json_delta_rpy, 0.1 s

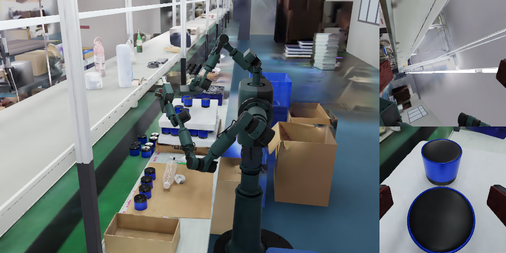R 417 -465 272, 29 -78 -55, -94 -34 0, 76. L 512 -112 422, 37 -78 51, -27 44 86, 83. Camera 86 1829 897, 13 -93 -34, -99 -14 0

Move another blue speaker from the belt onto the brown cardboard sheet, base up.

{"right": {"position": {"x": 0.1, "y": 0.0, "z": 5.9}}}
